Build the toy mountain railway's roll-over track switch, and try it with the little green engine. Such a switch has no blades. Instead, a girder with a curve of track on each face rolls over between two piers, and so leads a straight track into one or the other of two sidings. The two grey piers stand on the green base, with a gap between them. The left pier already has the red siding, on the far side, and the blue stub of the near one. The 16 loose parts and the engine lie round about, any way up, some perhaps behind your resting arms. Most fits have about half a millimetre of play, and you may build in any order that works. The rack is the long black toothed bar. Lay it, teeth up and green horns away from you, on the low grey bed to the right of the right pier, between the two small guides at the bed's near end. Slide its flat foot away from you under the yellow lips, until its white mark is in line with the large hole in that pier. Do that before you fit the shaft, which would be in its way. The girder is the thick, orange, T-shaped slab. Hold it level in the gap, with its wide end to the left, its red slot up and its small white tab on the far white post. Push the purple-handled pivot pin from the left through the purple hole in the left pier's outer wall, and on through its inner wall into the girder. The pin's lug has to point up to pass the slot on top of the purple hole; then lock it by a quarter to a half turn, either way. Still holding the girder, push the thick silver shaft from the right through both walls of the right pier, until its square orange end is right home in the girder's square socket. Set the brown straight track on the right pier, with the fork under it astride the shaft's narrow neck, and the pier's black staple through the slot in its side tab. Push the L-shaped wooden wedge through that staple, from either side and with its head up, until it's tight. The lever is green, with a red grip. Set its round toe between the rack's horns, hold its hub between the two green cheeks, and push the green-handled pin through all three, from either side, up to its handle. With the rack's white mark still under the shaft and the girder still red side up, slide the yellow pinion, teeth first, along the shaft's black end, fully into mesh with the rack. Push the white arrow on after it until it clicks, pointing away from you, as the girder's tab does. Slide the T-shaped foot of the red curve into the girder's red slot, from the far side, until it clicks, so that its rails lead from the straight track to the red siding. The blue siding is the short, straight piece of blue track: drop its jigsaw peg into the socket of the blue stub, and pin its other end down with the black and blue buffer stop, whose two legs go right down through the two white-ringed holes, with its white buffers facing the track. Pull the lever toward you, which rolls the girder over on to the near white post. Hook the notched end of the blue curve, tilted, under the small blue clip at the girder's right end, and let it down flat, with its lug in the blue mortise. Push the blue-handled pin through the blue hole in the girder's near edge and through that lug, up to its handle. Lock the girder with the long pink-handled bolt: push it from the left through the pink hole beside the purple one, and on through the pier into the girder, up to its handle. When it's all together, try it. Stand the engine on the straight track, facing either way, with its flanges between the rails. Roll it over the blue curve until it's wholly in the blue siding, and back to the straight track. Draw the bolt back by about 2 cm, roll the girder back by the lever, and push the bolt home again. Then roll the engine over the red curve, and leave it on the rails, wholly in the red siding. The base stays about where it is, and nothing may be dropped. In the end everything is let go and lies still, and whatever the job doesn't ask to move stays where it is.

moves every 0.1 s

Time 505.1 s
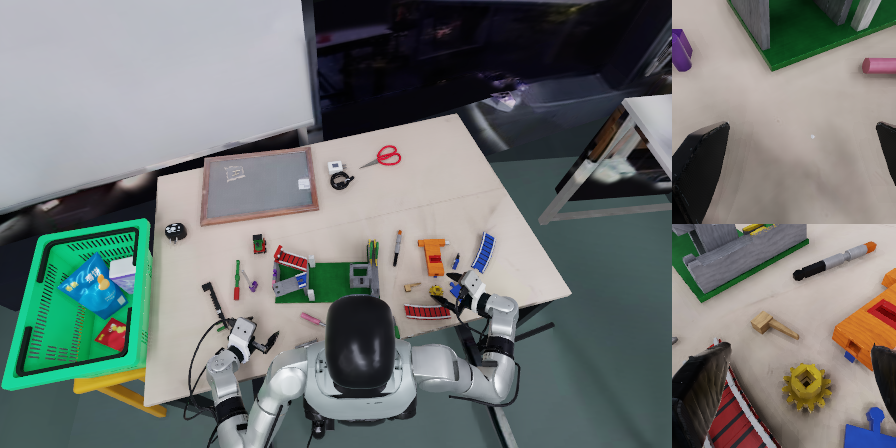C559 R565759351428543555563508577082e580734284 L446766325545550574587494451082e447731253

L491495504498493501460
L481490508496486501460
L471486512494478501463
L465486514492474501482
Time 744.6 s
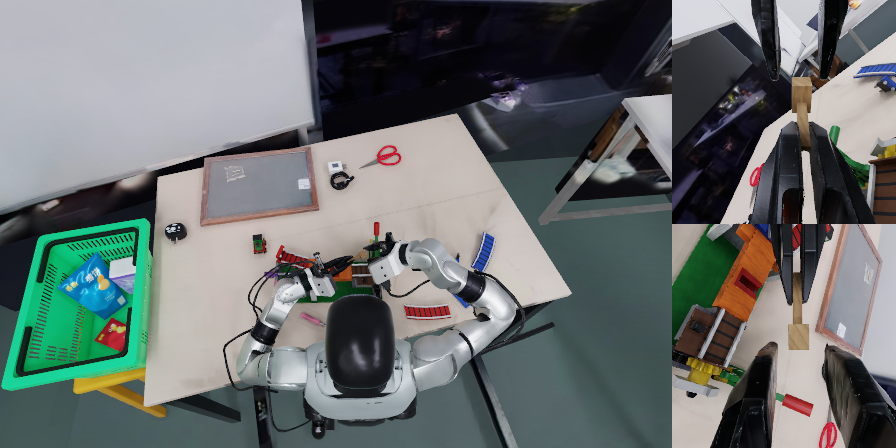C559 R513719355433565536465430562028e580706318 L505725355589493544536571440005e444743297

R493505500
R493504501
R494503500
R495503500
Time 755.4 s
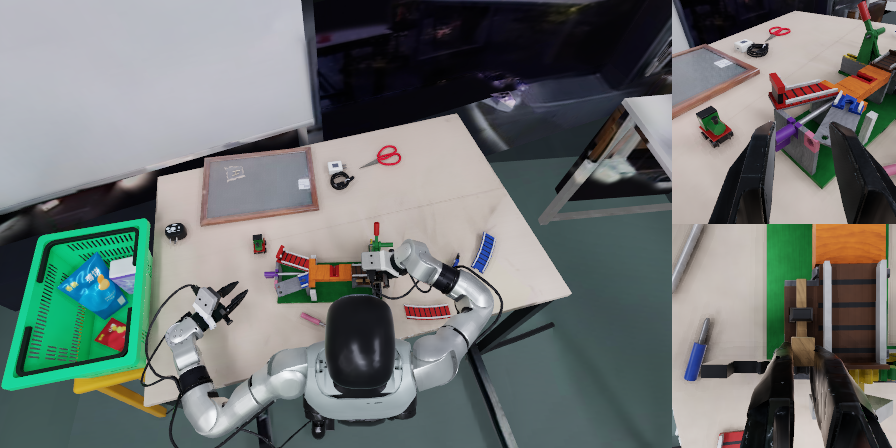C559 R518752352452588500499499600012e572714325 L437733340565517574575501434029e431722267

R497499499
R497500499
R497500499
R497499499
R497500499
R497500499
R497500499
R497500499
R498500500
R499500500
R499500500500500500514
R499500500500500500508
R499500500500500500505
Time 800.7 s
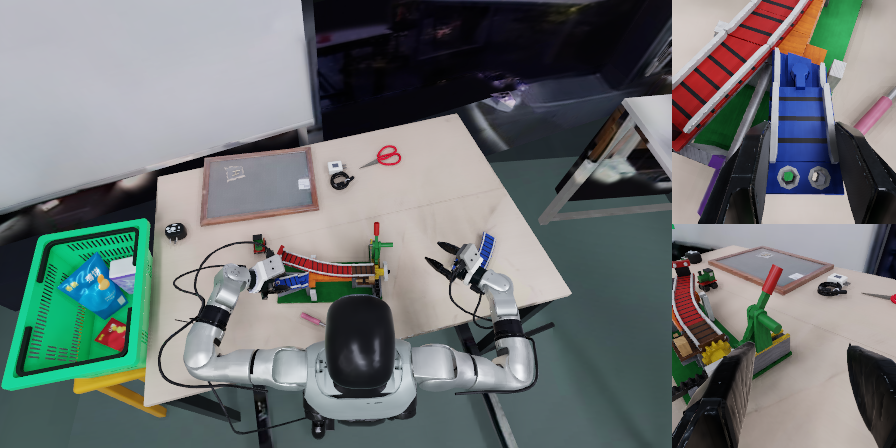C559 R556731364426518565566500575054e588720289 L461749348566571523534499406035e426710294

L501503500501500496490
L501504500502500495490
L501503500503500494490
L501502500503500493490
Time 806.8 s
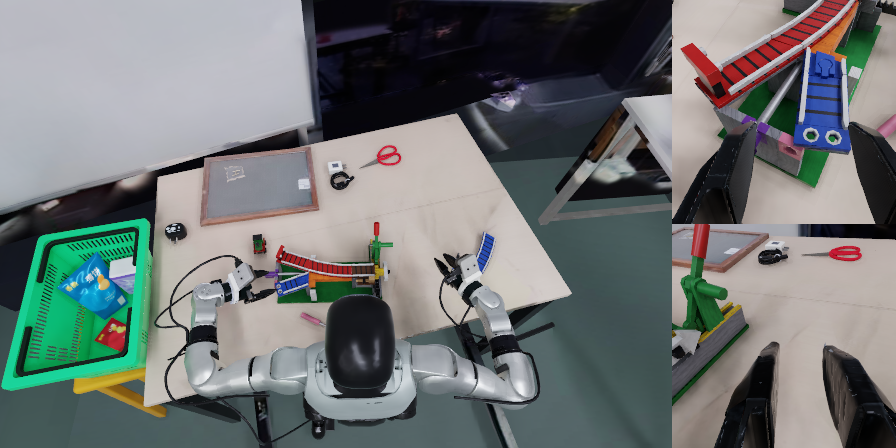C559 R563741365453527584588504548026e587721281 L451747349580544540545500411051e426718287

R520531501491534498500 L460463518514473483500
R520534499490535498500 L460464514513474485500
R519536497489535497500 L466473508510480488500
R519536496489534497500 L473479504507485491500
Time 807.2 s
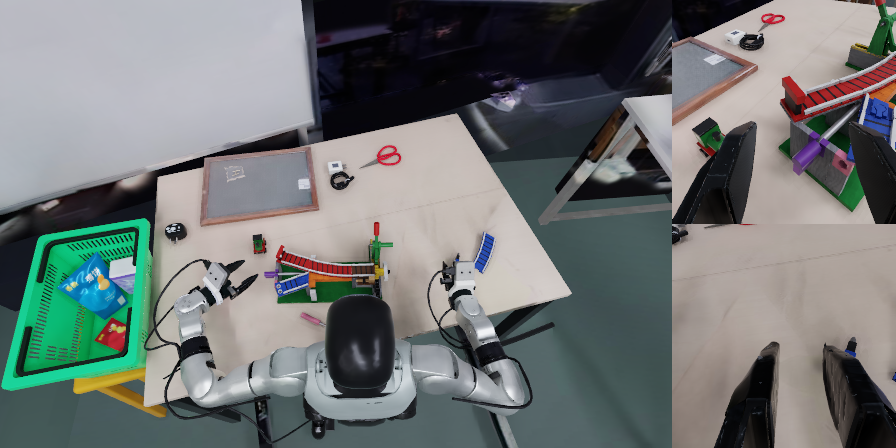C559 R573754366499539592600505499026e583729279 L438735354569522569571502429051e427719282

R517533496490530498500 L483489502504491495500
R515531495491527498500 L491496500501495497500
R512525496492521497500 L496500499
R511520496493516497500 L498501499
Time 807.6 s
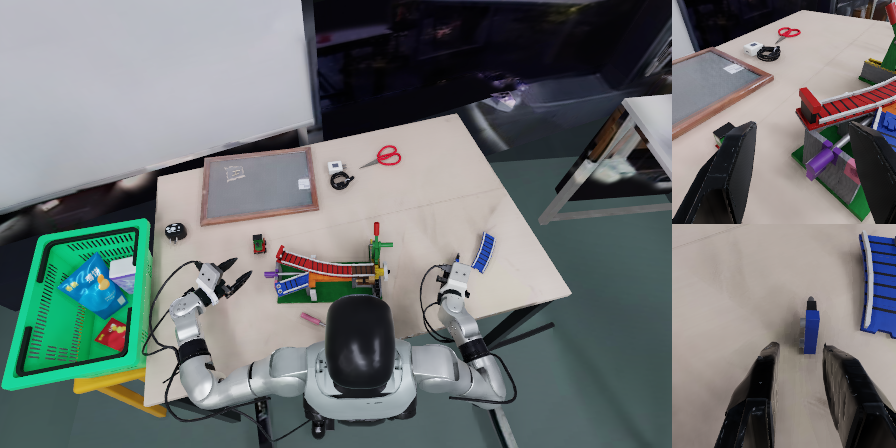C559 R578763366528547584594503467026e578736282 L436733354565518574575501433051e427720281

R506512496496508497500 L498502499
R501507497498503498500 L499502499
R499502498
R498501499
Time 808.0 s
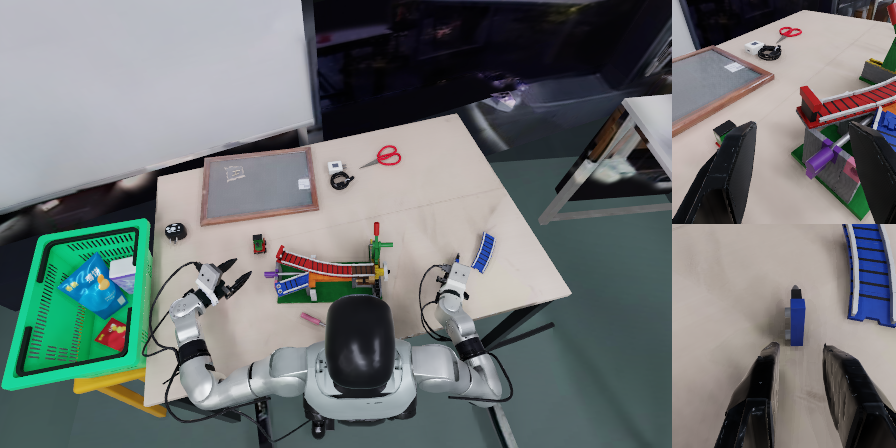C559 R580765365533548581592500462026e577738283 L435734354565518574575501434051e427720280

R498501499
R498501499
R498501499
R498500499
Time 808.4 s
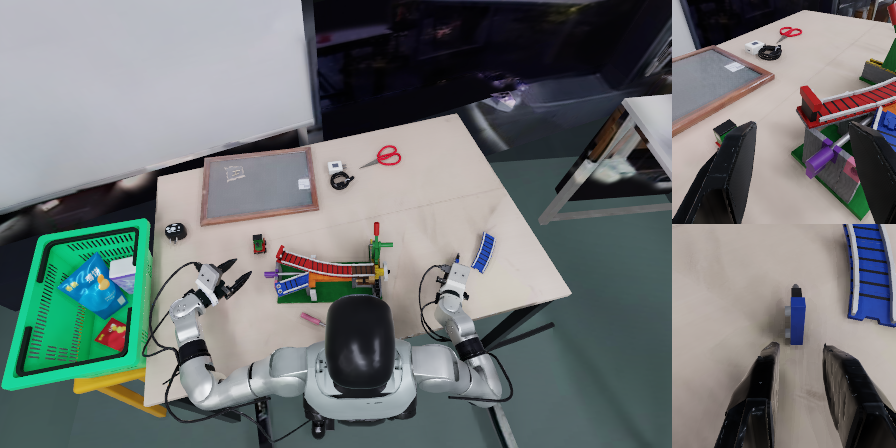C559 R580765365533548581593500462026e577738283 L435734354565518574575500434051e427720280

hold
R498499500
hold
hold
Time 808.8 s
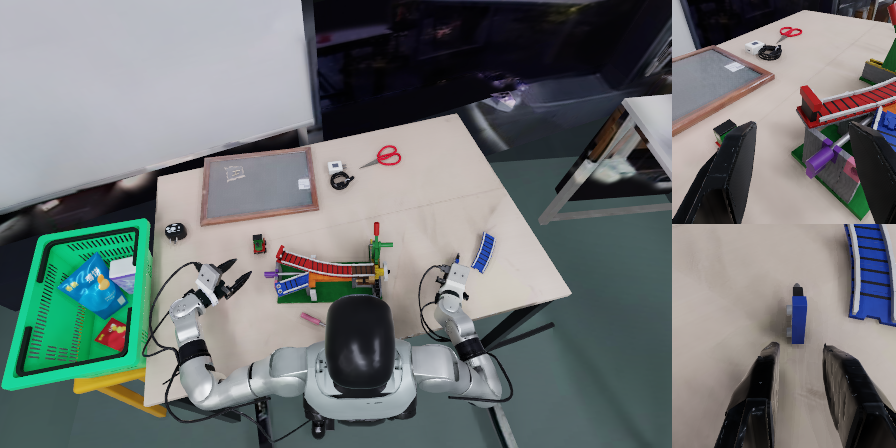C559 R579765365533548581593500462026e577738284 L435734354565518574575500434051e427720280

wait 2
R503504507
R505507512
R508509513
R508509510
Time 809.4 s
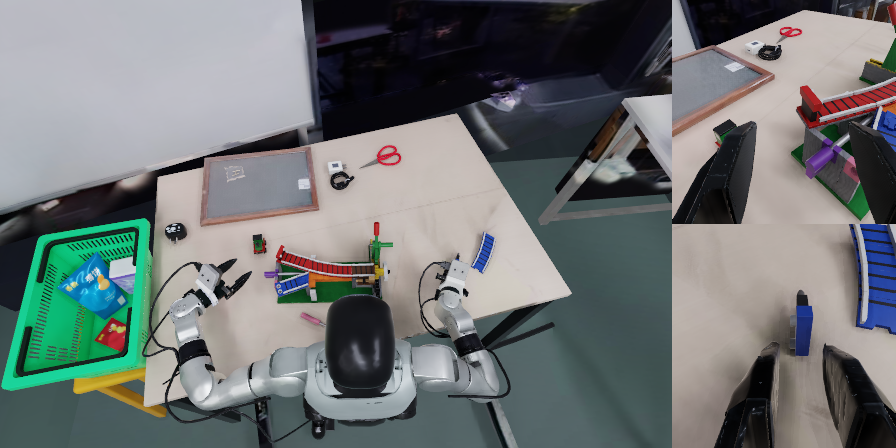C559 R580767368533548581593500463026e576739286 L435734354565518574575500434051e427720280

R507507509
R506506508
R506505507
R505505507
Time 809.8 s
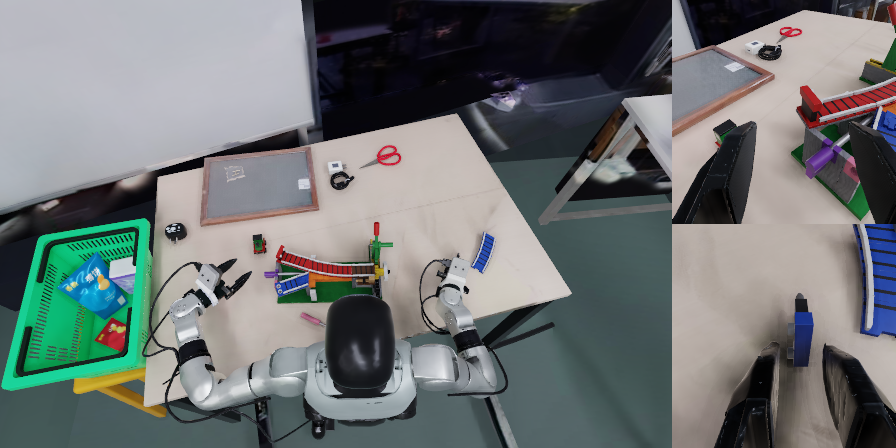C559 R581769371533548581593500463026e576739289 L435734354565518574575500434051e427720280

R505504508
R504503507
R504503505
R503502503
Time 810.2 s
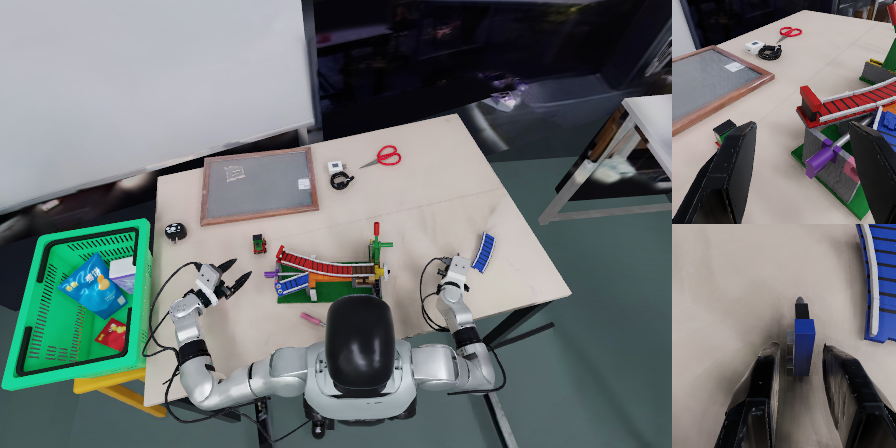C559 R582770372533549581593499462026e575740290 L435734354565518574575500434051e427720280

R502501502
R501499502
R501499502
R501499502500500500474
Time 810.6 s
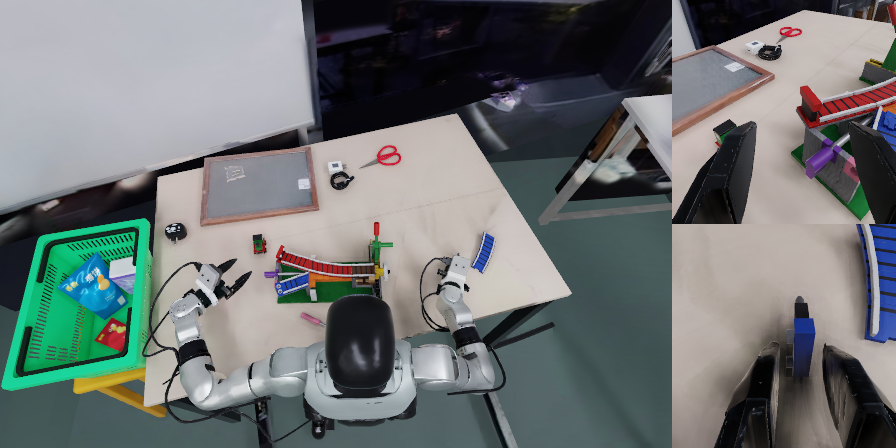C559 R582770373533548581593499462019e575740291 L435734354565518574575500434051e427720280

R501499502500500500474
R502500501500500500488
R501500500500500500491
R501500500500500500491
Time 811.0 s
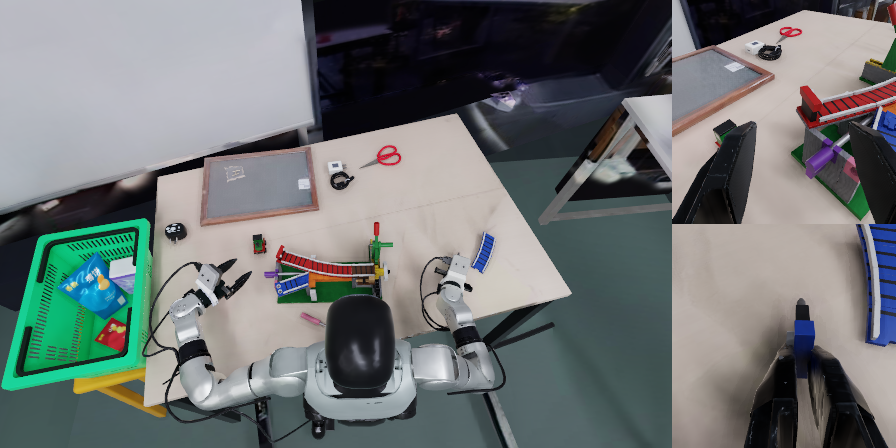C559 R582770373533548581593500463009e575739291 L435734354565518574575500434051e427720281

R501500500500500500491
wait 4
R500489498 L513502503500506501500
R499478497 L526503505500511501500
R488468496506491497491 L546506508500519503500
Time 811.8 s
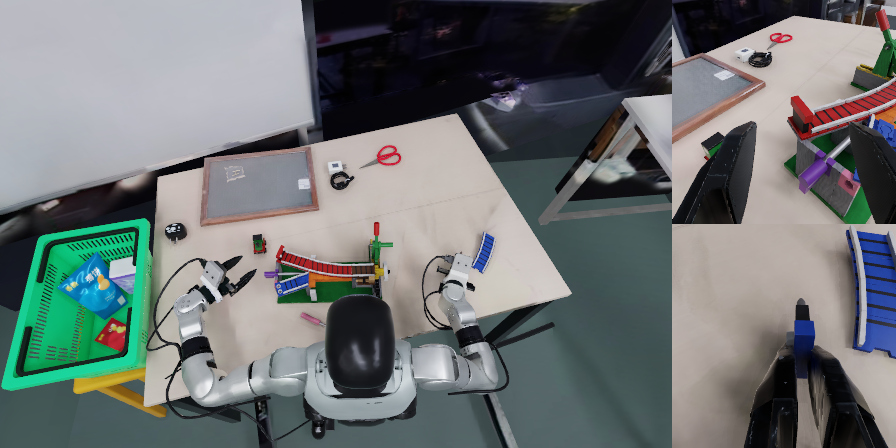C559 R584767372534548581593498462009e576738290 L439733355568515571572501431051e427720282

R478466496511483495491 L558509508500525506500
R470465497517474491491 L567506508501529510500
R465462501522469488491 L569505506501530513500
R462463501523466485491 L570501504503529518500
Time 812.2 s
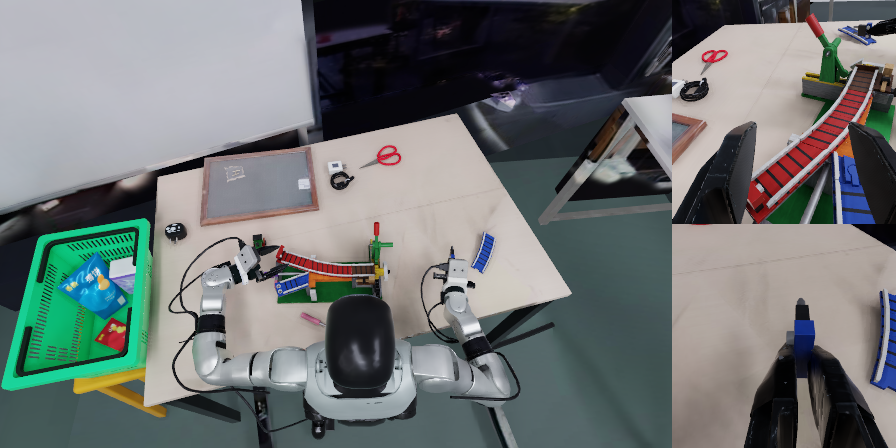C559 R574756371511530595599492491009e580734283 L464731360588520543541512410051e428721295

R461466499523466484491 L569496504506528521500
R463469497521466482491 L566489501510526524500
R465473495520468480491 L563483500513524526500
R465475495519468478491 L554480499515518525500
